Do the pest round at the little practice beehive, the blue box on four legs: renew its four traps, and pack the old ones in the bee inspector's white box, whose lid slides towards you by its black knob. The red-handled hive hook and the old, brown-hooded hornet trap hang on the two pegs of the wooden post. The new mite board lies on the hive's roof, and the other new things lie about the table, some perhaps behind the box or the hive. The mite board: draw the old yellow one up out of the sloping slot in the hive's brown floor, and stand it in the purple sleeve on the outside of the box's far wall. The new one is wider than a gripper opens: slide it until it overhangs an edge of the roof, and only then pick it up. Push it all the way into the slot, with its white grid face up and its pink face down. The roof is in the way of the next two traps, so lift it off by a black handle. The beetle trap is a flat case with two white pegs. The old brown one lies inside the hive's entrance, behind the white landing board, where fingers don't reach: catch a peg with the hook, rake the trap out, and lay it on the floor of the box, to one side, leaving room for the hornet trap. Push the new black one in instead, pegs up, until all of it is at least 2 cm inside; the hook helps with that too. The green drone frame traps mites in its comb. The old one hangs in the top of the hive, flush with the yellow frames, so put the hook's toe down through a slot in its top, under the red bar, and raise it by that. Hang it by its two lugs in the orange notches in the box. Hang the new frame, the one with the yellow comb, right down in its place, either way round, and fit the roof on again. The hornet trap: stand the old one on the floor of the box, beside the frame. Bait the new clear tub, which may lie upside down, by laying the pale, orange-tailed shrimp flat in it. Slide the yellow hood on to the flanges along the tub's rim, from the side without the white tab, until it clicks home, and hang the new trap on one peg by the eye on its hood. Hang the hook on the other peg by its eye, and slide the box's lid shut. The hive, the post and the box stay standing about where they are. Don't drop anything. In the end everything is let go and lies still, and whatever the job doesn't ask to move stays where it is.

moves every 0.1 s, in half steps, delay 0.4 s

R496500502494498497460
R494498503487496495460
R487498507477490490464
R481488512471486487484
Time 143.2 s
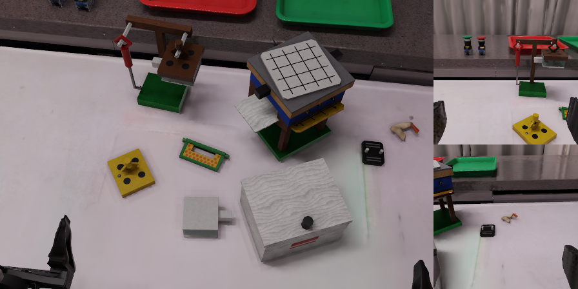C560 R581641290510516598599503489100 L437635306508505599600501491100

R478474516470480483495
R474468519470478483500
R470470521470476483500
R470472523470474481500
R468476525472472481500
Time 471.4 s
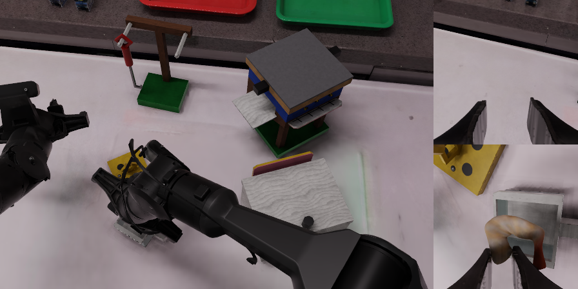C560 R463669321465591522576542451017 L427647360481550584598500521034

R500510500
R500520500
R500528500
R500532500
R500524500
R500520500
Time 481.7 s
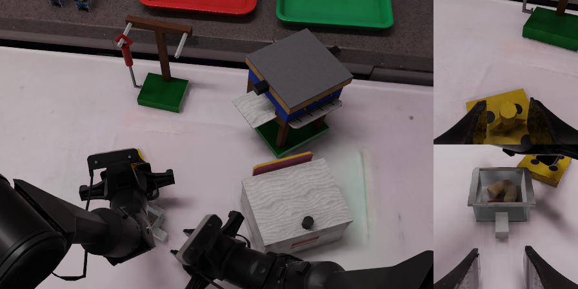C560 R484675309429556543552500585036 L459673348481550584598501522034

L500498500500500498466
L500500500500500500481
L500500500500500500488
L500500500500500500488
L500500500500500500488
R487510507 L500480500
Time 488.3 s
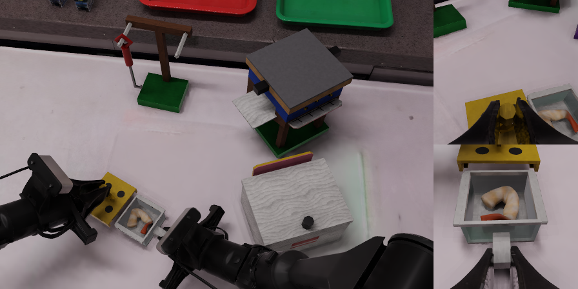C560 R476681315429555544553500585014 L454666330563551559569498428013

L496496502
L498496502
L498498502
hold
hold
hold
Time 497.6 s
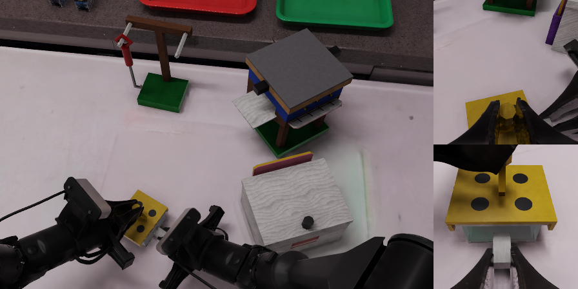C560 R476681315429555544553500585014 L468667322563550560569500428013

R496492502
R496492502
R496492502
R509482493 L496482502
R524472481 L496464504500498502490
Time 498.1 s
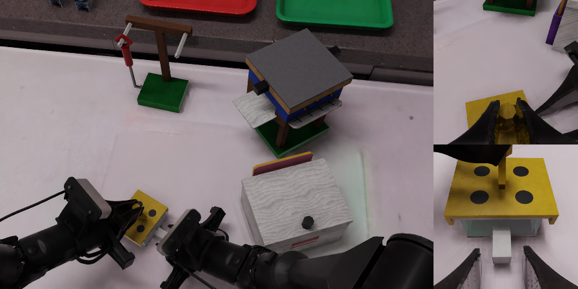C560 R477683314430557543553500585033 L468667322563550560569500428013

R532448475504504504500 L499452512505498506490
R531426473507508507500 L506442521515498505490
R526426479509508509500 L511442527519500504490
R530426495509510509500 L516446537525498505490
R537428508511512511500 L517446547529494507490
R540428516513514511500 L517446552531494509490
R551434527513516511500 L516442557531492511490
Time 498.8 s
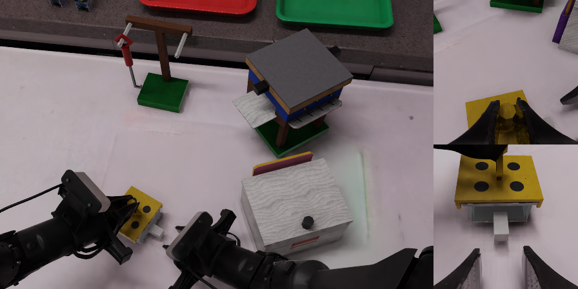C560 R482673311430553547556500583033 L466663323558554562571505429013

R558438538511516511500 L518440558531492511490
R563442544511514511500 L518440558529490511490
R565446544511512511500 L518440558527490509490
R565448542511510511500 L518440558523490508490
R564450540511510509500 L520440558521490506490
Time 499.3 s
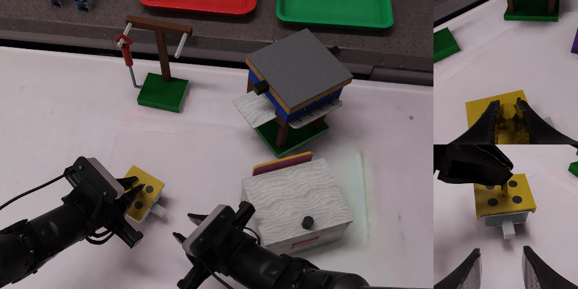C560 R489659314431544557563499578033 L469659331549552570573520434013

R564452540511508509500 L520438556519490504490
R566456539509508509500 L520436556517490504490
R568458539509508509500 L520434554516488502490
R545472524507504505500 L516442541516494500490
R547472523507504505500 L516440541514494499490
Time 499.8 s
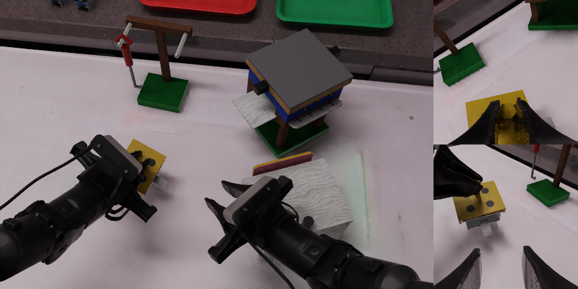C560 R502647323434535566570499571033 L471654341538550578575532442013

R553470527507504505500 L517436545512492497490
R566464533507508507500 L519430550510492495490
R547476523505504506500 L514436541514494497490
R547474523505504506500 L514436541511494493490
R555470526505506508500 L515434545507494491490
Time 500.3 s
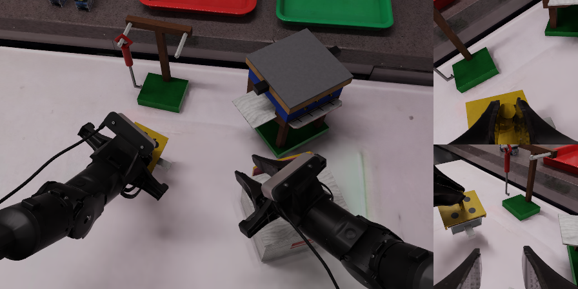C560 R514640330436528571574499567033 L473651347530553579578533448013

R559466530507508507500 L515432547507494491490
R553466529507506507500 L516426553505496487490
R547468525507506507500 L516422559502496482490
R532478519505504506500 L524416560499500474490
R517488512 L532412557499506468490
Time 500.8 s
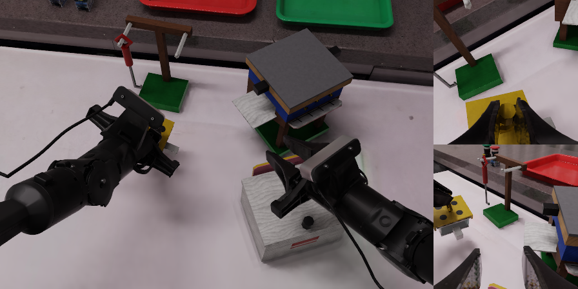C560 R525634335438524575577499564033 L476647354528556578582528450013

R507494509 L537412550502510464490
R505496510 L526420538511512471490
R505496510 L528414537515514468490
R505496510 L527416543515512472490
R503498508 L531414549515512474490
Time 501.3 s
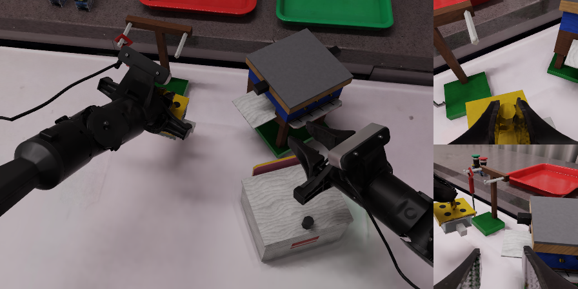C560 R530631337439520577578499562033 L482641364537558572586508449013

R503502506 L529422545514510482490
R502504504 L524426542513508491490
R502504504 L520430522511508493490
R502504504 L517432504511508493490
R502504502 L513434493511510493490
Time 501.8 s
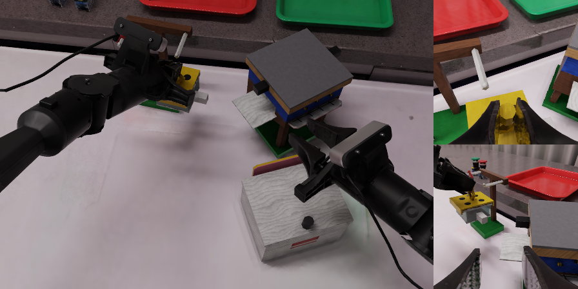C560 R531629338439519577578499562033 L484637376544551574586499449013

L513434491511510493490
L513432491513510493490
L511430491513508493490
L509436491512506495490
L500462496508502497490
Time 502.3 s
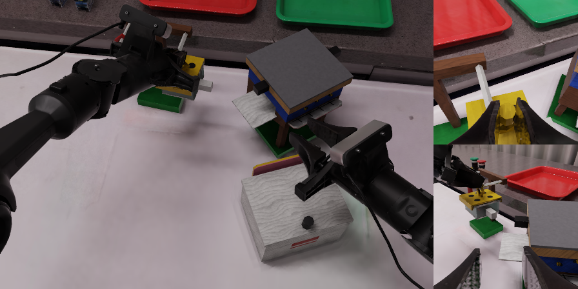C560 R531630338439519577579500562033 L485637380544551573586498449013

L492492501502498502490
L486498505502494502490
L485504508502492502490
L485508508500492504490
L483512508500492504490
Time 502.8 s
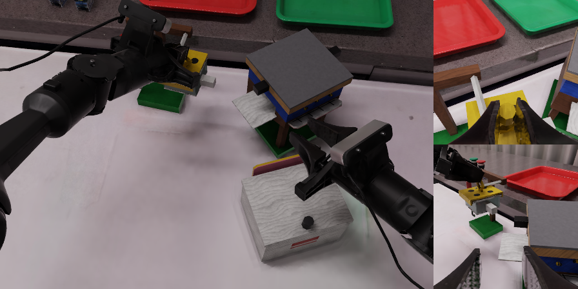C560 R531630338439519577579500562033 L487633379548549573585498447013

L481516508498490504490
L483522508498490504490
L483524508496490504490
L486522505496492504490
L490522503496494502490
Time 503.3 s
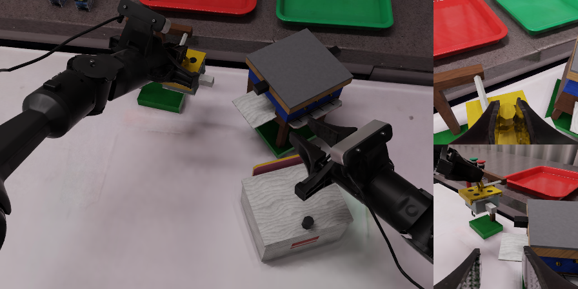C560 R531630338439519577579500562033 L486633380546549574585499448013

L492522501
L492522501
L492522501
L494520501
L496516500
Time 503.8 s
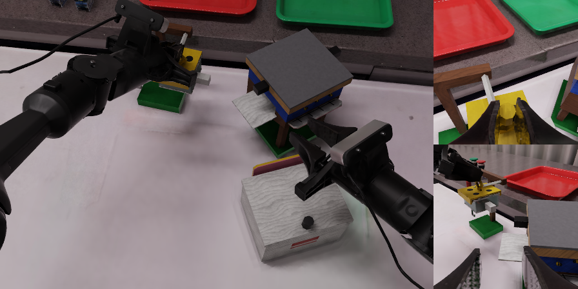C560 R531630338439519577579500562033 L485633380544549576587500450013

L498508500
hold
hold
hold
L500498504
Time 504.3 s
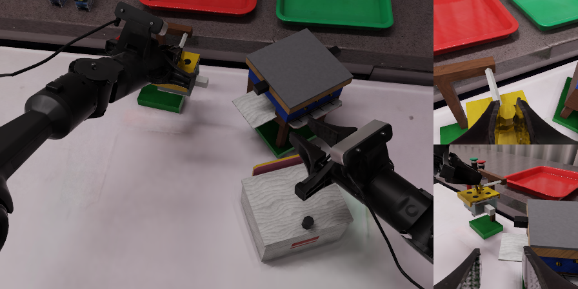C560 R531630338439519577579500562033 L483636381542550576587500452013

L501498508
L501498506
L501494506
L501488506
L501488506
L501488506
L500490504
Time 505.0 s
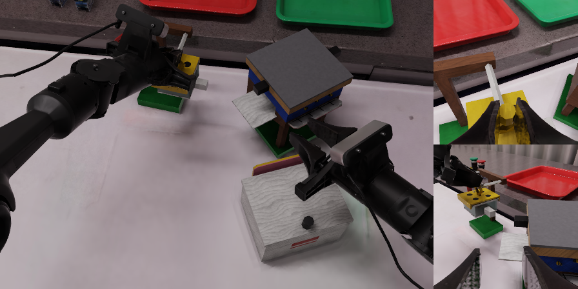C560 R531630338439519577579500562033 L483637381542551575587500452013

L502494502
hold
hold
hold
hold
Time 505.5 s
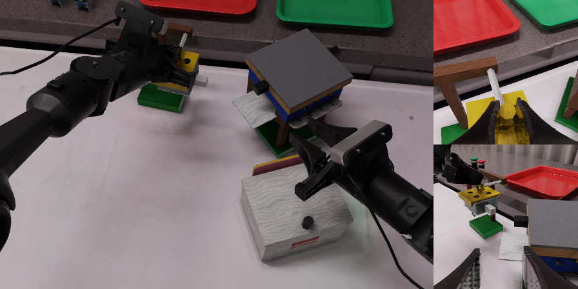C560 R531630338439519577579500562033 L483636382541550576588500452013

L502500504
L503500510
L503500508
L500500504
hold
hold
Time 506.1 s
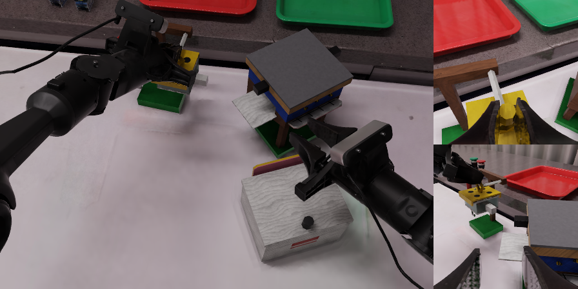C560 R531630338439519577579500562033 L483636382541550576588500452013

hold
hold
L501500506502500500490
L503500510
L503498514
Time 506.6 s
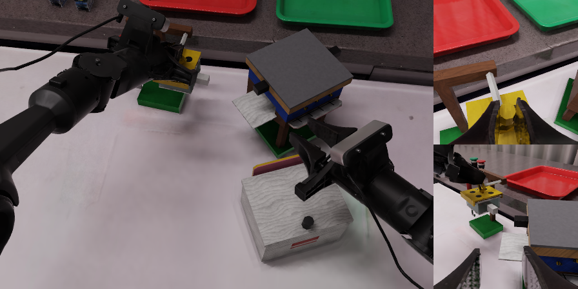C560 R531630338439519577579500562033 L484636383542551575587500451013

L501496514504500500490
L500496516502498500490
L498496516502496500490
L498496516
L497504512
L499508510498496500490
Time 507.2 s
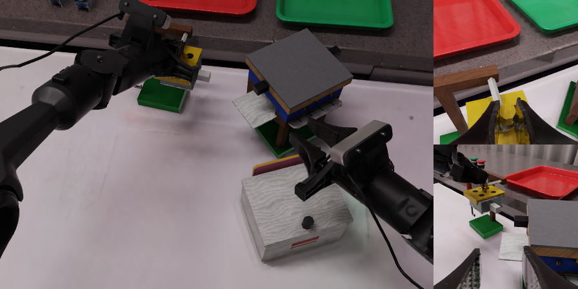C560 R531630338439519577579500562033 L484636385542550576587501451013

L499510508
L499504506
hold
hold
hold
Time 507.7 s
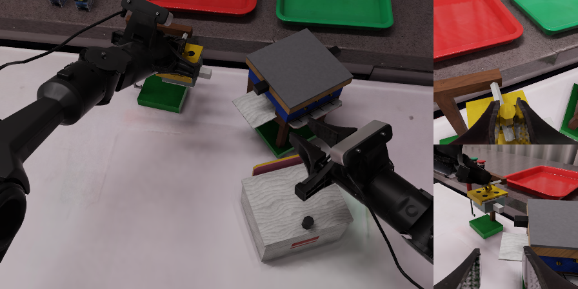C560 R531630338439519577579500562033 L485637387542551575588500452013

L498498500502498500522
L498498500502498500522
L498498500502498502516
hold
hold
L502502496
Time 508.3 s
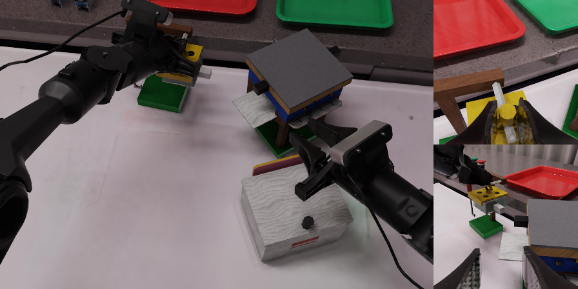C560 R531630338439519577579500562033 L485637388541550576588499453032

L502502496
L494494483
L487488469
L473476451
L464468439498500500500
L468474447
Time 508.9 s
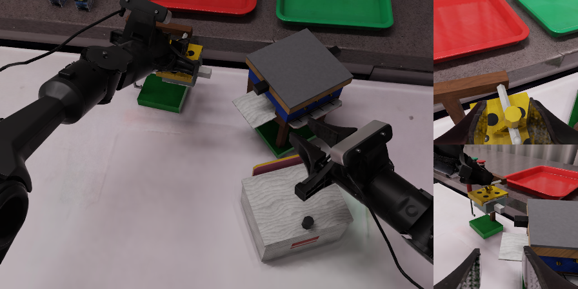C560 R531630338439519577579500562033 L484637388540550577589500454033

L466470439
L462464427
L463468431
L468474445
L479496472
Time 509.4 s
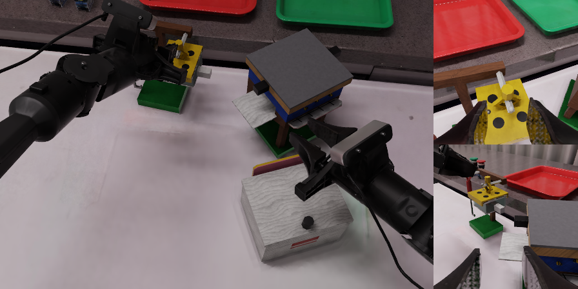C560 R531630338439519577579500562033 L479629377540549577588501453033

L487510489
L492518501
L492520505
L493518507
L493518507
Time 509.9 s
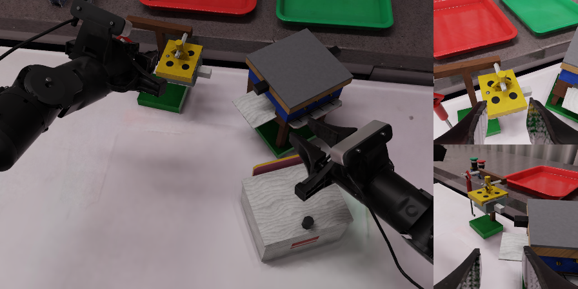C560 R531630338439519577579500562033 L474621366542549577588501452033

L493516507
L494516505
L496512504
L498508504
L500504504
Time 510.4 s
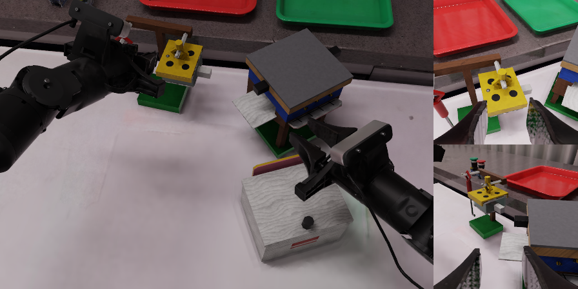C560 R531630338439519577579500562033 L474622366541549577588500453033

hold
hold
hold
hold
hold
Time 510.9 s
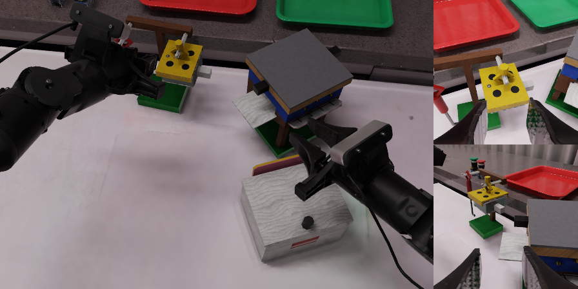C560 R531630338439519577579500562033 L473624367540551576588500453033

L504510504502494502540
L509520507502488502540
L517542512508478501540
L526558515512472503532
L530566517522472502520
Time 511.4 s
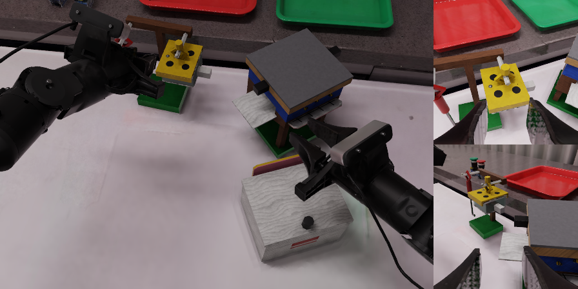C560 R531630338439519577579500562033 L473624367539550577589500454048

L532562515528474495507
L525534511526484495500
L526522513526492495500
L522512516528496495500
L522512516528498495500
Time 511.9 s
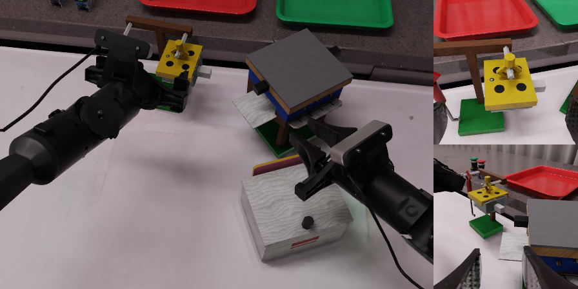C560 R531630338439519577579500562033 L478637369524545586596502472099

L522502518522502498500
L518488522518502500500
L515480525516504500500
L515472525516504500500
L512466519516504500500
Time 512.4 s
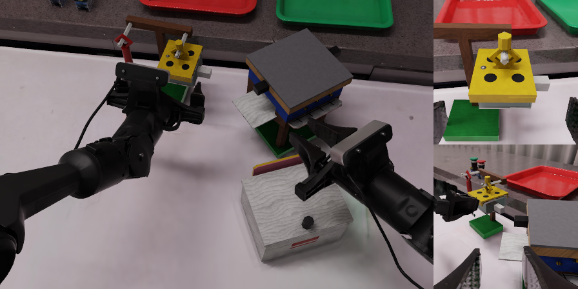C560 R531630338439519577579500562033 L482646372520536591598500478099

L507464513516504502500
L507462509516504502500
L507462509514504503500
L507462509514504501500
L507464509514504501500
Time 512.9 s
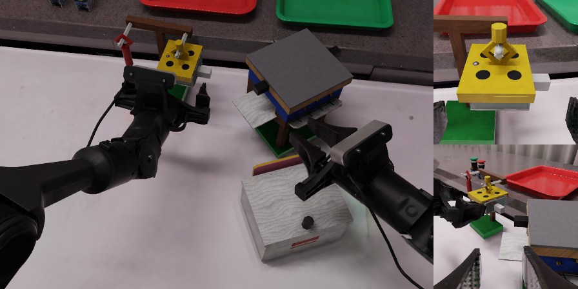C560 R531630338439519577579500562033 L483648374521536591598500478099

L507474505510502501500
L504488504504502500500
L504500502498502500500
L504504500
L504506500
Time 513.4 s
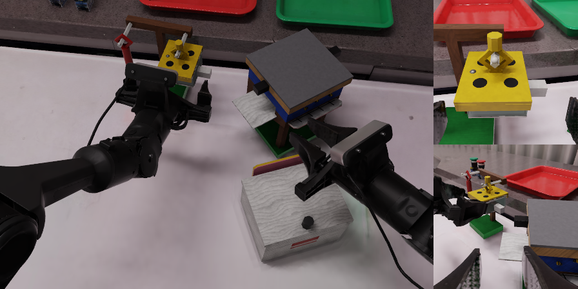C560 R531630338439519577579500562033 L484646375522533592597501476099

L502504500
L502504498
L502504498
L502504498
hold
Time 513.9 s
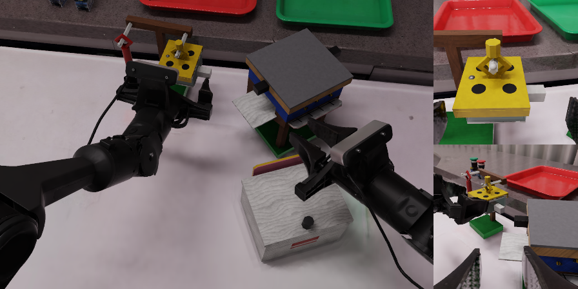C560 R531630338439519577579500562033 L484646375522532592597501476099

hold
hold
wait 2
L498504504
L497506508498500500500
L498508518
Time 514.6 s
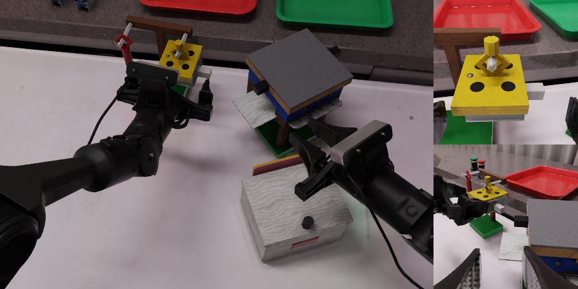C560 R531630338439519577579500562033 L485646375523533592597501475099

L501508526
L503506528
L505504528
L504502524
L502498516
L499500514
L499500514
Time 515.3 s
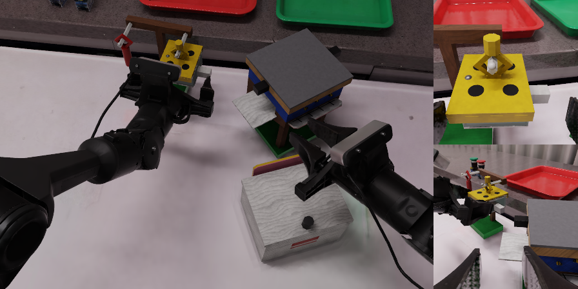C560 R531630338439519577579500562033 L485648379523534591597501475099

L500500518
L502502518
L501498514
L499496508
L496492504
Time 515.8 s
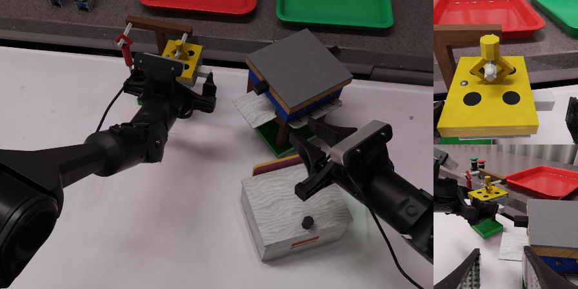C560 R531630338439519577579500562033 L486650382523535591597501475099

L496490502
L498492502
L498490502
L498492502
L498492502
L498494502
L498494500
L498496500
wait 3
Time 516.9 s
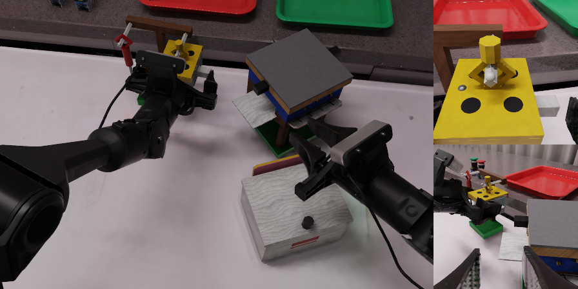C560 R531630338439519577579500562033 L486650384523534591597501475099

L503500506
L503500512
L506502516
L504510518
L503516512
L503518512
L503516514
L503514512
L503514508
L502514504
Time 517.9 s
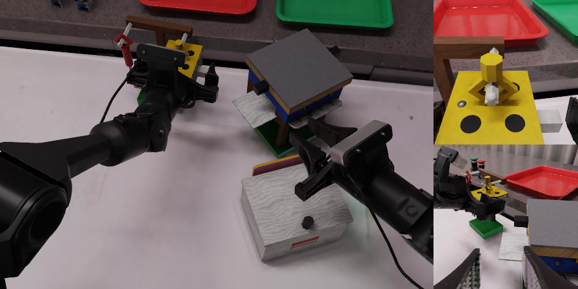C560 R531630338439519577579500562033 L487649387523533592597500476099

L500512502
L500512500
L500512500
L500510500
L500506500
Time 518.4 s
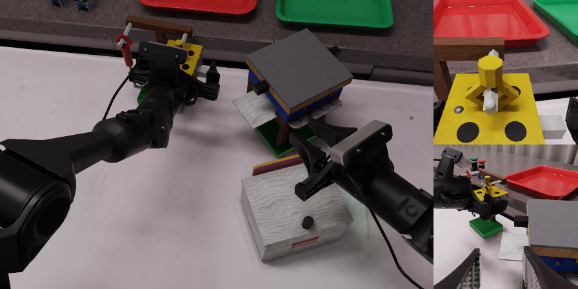C560 R531630338439519577579500562033 L487649388523533592597500476099

hold
hold
hold
L500500500502500500488
L500500500502500500488
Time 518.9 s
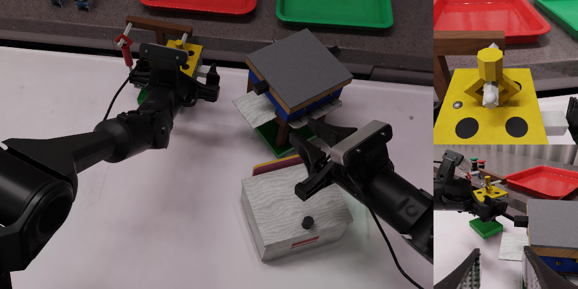C560 R531630338439519577579500562033 L487651388523534591597500476099

L500500500502500500493
hold
hold
hold
L500498500500500500507
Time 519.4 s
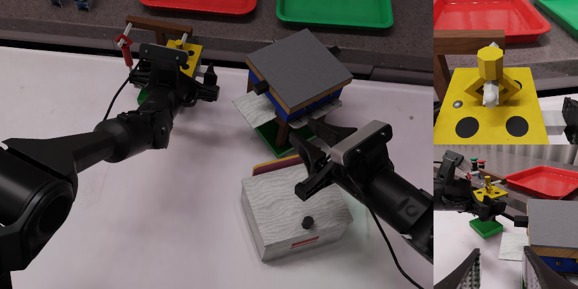C560 R531630338439519577579500562033 L487651388523534591597501476090

hold
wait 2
L502500498500500500514
L502500498500500500510
L500500500500498500506
hold
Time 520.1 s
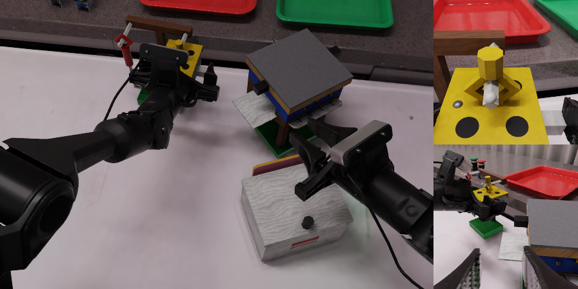C560 R531630338439519577579500562033 L487651388523534591597501476090

hold
hold
L497496486
L493492473
L492490459
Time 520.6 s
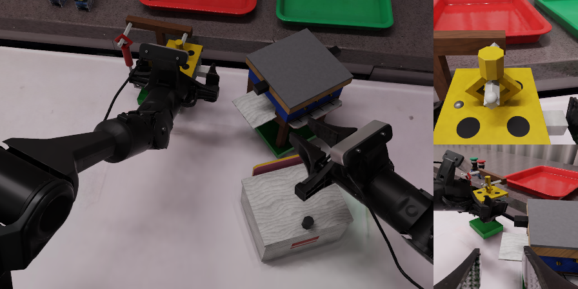C560 R531630338439519577579500562033 L487651388522534591597501476099

L491486455500502500500
L491484453
L491486453
L491484453498500500500
L491484453
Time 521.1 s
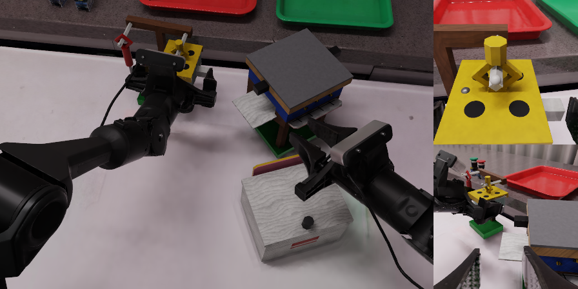C560 R531630338439519577579500562033 L485650383522534591597502476099

L488462447
L488444441
L485424433
L484420427
L487438435494502503500
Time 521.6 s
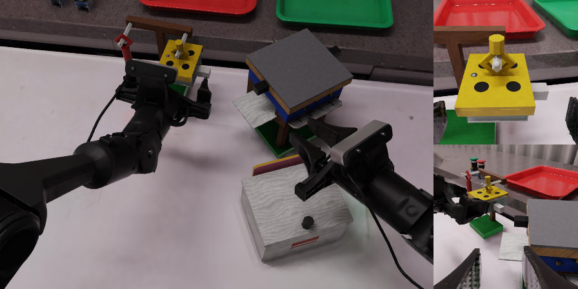C560 R531630338439519577579500562033 L483645374522534592597501477099

L492460446492504503500
L501492468492504505500
L508514483490506505500
L513528491490506505500
L514530495490508505500
